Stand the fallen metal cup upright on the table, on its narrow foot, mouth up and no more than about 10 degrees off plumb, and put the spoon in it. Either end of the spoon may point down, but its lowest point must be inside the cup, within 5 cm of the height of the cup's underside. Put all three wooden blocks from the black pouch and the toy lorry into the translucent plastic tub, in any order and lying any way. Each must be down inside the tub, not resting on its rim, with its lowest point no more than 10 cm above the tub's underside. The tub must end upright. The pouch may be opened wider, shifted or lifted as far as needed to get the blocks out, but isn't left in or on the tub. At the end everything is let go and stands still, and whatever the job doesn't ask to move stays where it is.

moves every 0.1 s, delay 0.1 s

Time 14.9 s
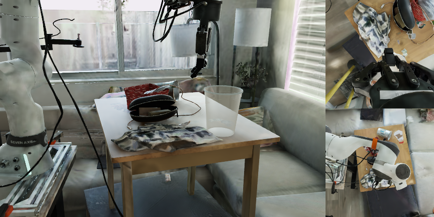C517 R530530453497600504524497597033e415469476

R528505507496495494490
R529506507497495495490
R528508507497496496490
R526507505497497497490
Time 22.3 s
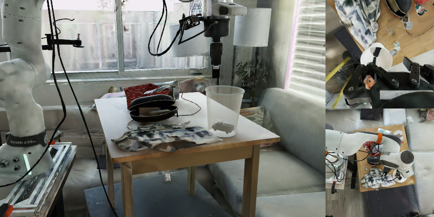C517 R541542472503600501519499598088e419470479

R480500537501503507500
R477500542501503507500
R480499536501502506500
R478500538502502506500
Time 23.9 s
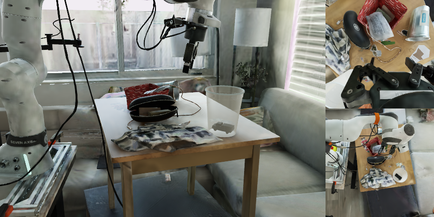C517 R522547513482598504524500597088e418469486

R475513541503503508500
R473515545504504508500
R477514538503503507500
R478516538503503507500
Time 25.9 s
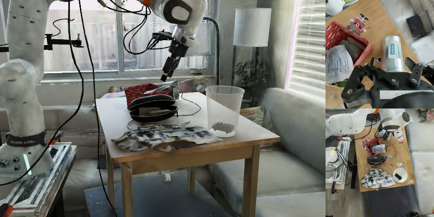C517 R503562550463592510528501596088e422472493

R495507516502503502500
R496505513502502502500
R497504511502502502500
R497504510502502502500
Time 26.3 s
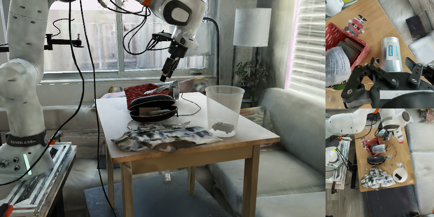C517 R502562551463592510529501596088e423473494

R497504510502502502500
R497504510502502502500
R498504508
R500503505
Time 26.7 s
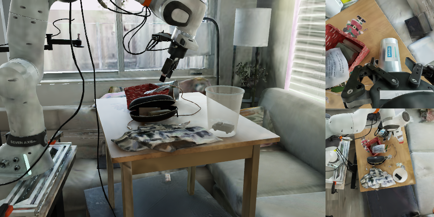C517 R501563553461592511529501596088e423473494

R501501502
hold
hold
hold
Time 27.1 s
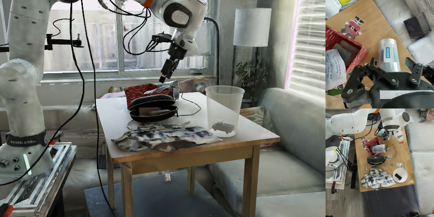C517 R501564554461591512530500595088e424473494

hold
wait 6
R494510502
R489520504500501500500
R489521504
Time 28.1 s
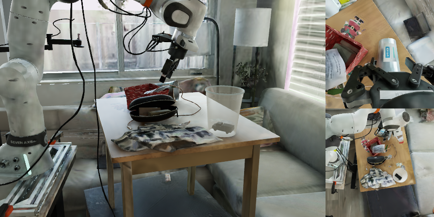C517 R501564554461591512530500595088e423473494

R487524503
R487522502
R488521502
R488518502
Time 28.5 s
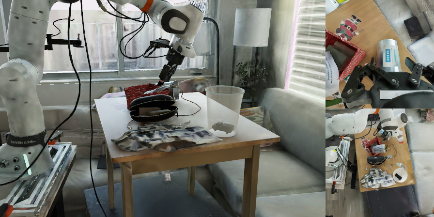C517 R499571556461591512531500595088e423473495

R489516501
R490513500
R491512500
R491511500
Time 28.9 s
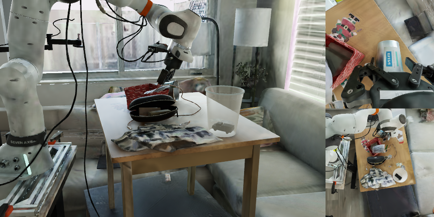C517 R497575556461591512531500595088e423473495

R491511500
R492510500
R493507500
R494504500
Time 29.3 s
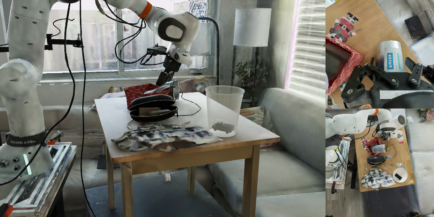C517 R496577556461591512531501595088e423473495

R494503500
R495502500
R495502499
R496500499
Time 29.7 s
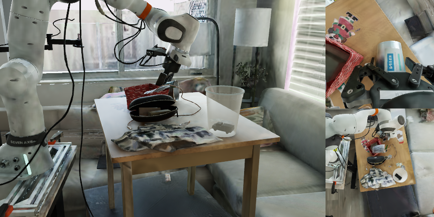C517 R496578556461591512531500595088e423473495

R497498499
R498498499
R499498499
hold
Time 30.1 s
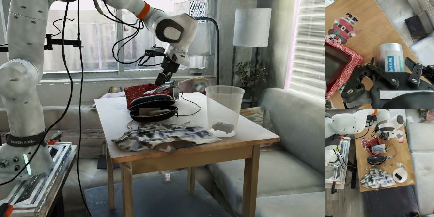C517 R495577556462592512531500595088e422472495

hold
R501501499
hold
hold
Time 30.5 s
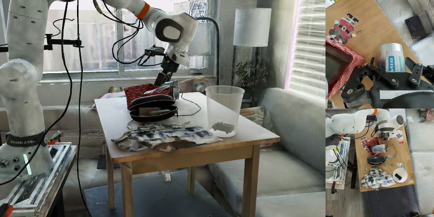C517 R495577556462592512531500595088e422472495

hold
hold
hold
R501501501500500500460
R501501500500500500460
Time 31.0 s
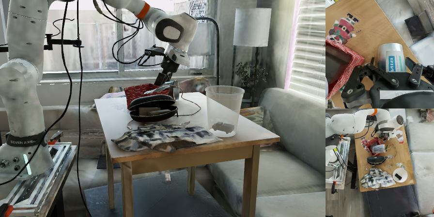C517 R495577556462592512531500595085e422472495

R501501500500500500460
R501501500500500500460
R501501500500500500460
R501501500500500500460
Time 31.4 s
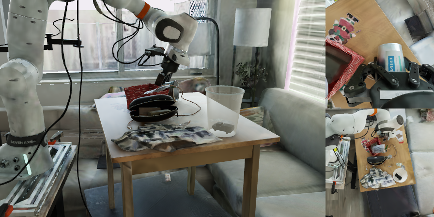C517 R495577556462592513531500595075e422472495

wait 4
R504488499
R506476498
R514468495497501494490
R520463491493502488490
R524462486489503482490
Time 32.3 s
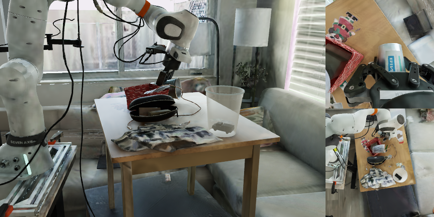C517 R498574556465593513532499595075e421472495

R527464484486504477490
R528469484485504475490
R527474484485504475490
R525481483485504475490
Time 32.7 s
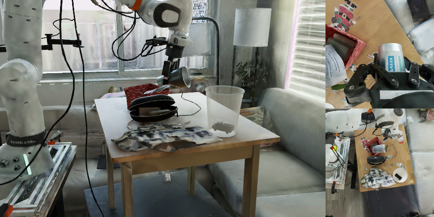C517 R509564552489599502537502593075e415469494

R525486483486504475490
R525490482486504475490
R524492482486505474490
R525494482486505474490
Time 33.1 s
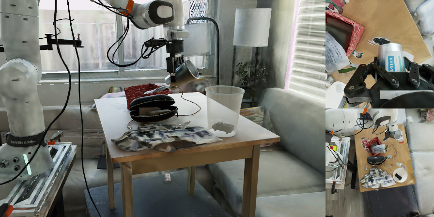C517 R518563548513598489543505590075e411468494

R525495483486504474490
R525496483487504475490
R526497484487504475490
R528499484487504474490
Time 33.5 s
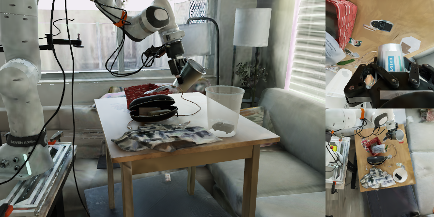C517 R527563543536590474548505587075e411467495

R530501485487504474490
R531504487488503475490
R530505489489503477490
R525503493491502482490
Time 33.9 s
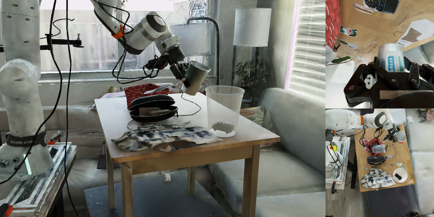C517 R535566538556574462553503584075e413469496

R522501494492502485490
R519497494492502486490
R519494494492502487490
R517493495493502488490
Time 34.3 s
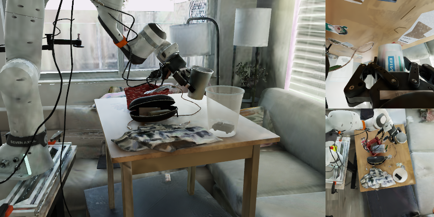C517 R539569536564564457555501583075e417471498

R516492496493502489490
R516492497494502490490
R517492498494501490490
R517492498493501490490
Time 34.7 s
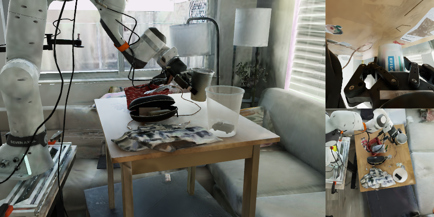C517 R542570535567558454557500582075e419472499

R515491499494501491490
R513490500495501493490
R511489501496500495490
R510487501496500496490
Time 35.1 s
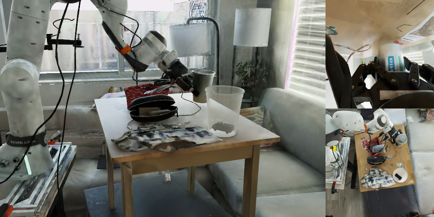C517 R543571534569554452557499582075e421473501

R509487501496500496490
R508487501496500496490
R506491502497500497490
R504495502
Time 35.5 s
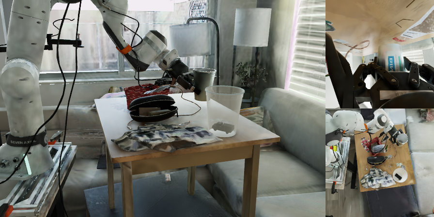C517 R545568535571551451557500582075e421473501

R502498501
hold
hold
hold
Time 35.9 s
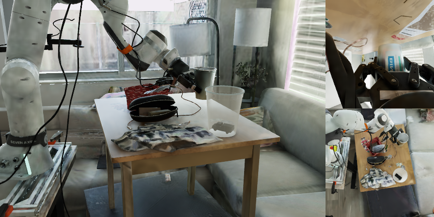C517 R546568535571550450557500582075e422474502

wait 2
R500505500
R500509500
R500512500
R499513499
R499510499
R499509500
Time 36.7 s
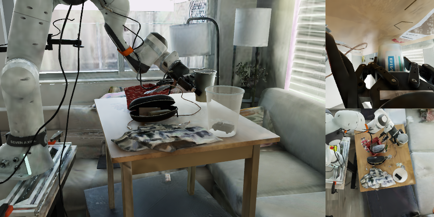C517 R546571535571550450558500582075e423475502

R499508500
R499509500
R499507500
R499505500
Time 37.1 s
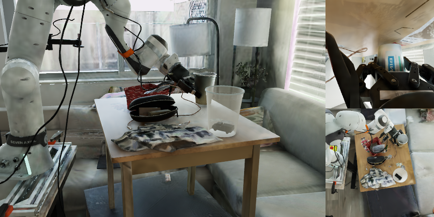C517 R546574535571550450558500582075e424475503

R500503500
hold
hold
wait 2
R499500500501500500514
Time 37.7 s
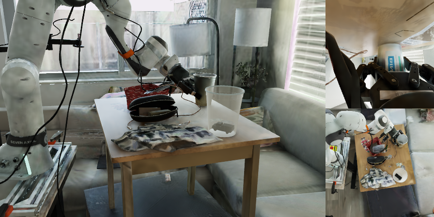C517 R546574535571550450558500582075e424475503

R499500500501500500514
R499500500500500500514
R499500500500499500507
hold
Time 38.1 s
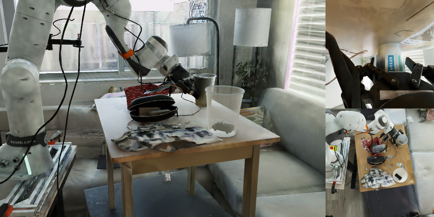C517 R546574535571550450558500582088e424475503

hold
hold
hold
hold
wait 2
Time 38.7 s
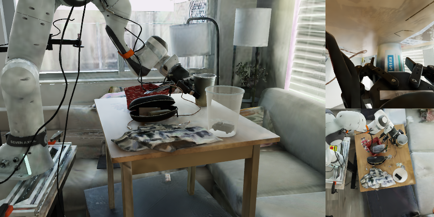C517 R546574535571550451557500582088e424475503

hold
hold
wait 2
R491493506
R483487512
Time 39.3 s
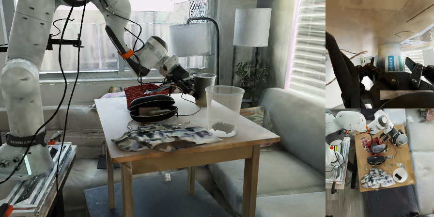C517 R545574535571550451557500582088e423475503

R469475522
R456466528
R453453526504502508500
R455445521507502515500
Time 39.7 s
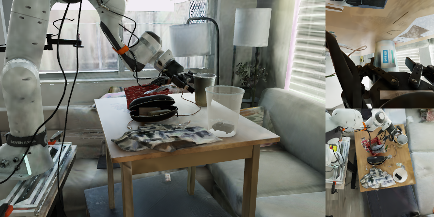C517 R537567544572551454556497583088e417471502

R468439510510502520500
R480438503511501522500
R492449492513499524462
R501461482513497525462
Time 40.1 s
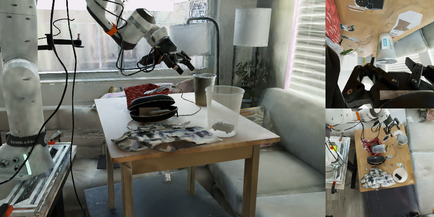C517 R528547546559569459559497581085e405466497

R503480470511496522465
R502494462508495519475
R497503460507494517485
R494507472505495513494
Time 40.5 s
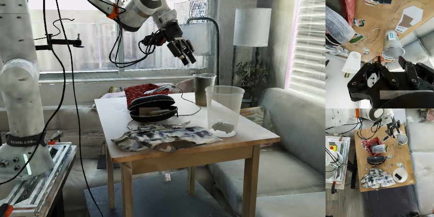C517 R529541534546583468557500582050e400464492

R491508471504495512500
R488509468504494513500
R487509462505494514500
R490507469505495511500
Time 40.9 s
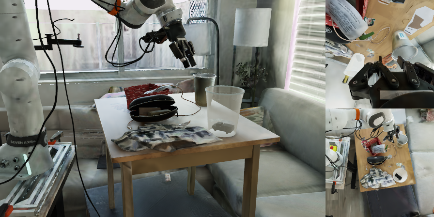C517 R527543523538588472555503584050e397464489

R490507468505495511500
R489510468505494512500
R488511463506494514500
R490509471505495511500
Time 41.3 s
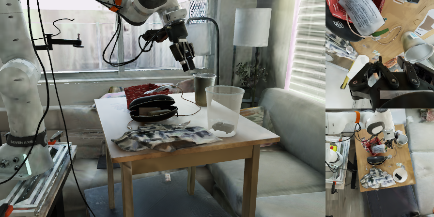C517 R526545512530593477552504585050e395463486

R489510470505495512500
R488512469505494513500
R486514463505494514500
R488511471504495512500
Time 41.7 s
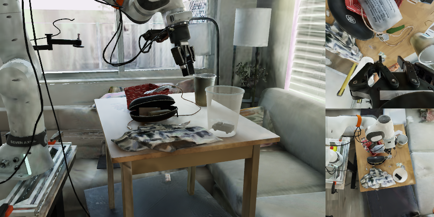C517 R524548500523596482549505587050e395463484

R488512471505495512500
R487513471505495513500
R486515466506494515500
R490513474505495513500
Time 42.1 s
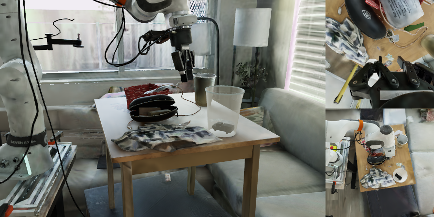C517 R521551489514598486546506589050e395463483

R492515473506495512500
R493517473506495513500
R494520468506495514500
R497516476505495512500
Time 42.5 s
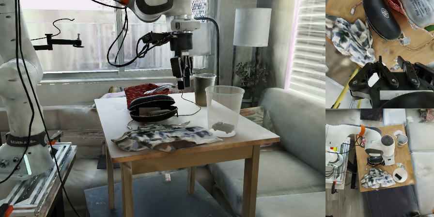C517 R518555478506599489543507590050e397463481

R499515477506495511500
R499514480506495512500
R499513480506495512500
R501512482506496511500
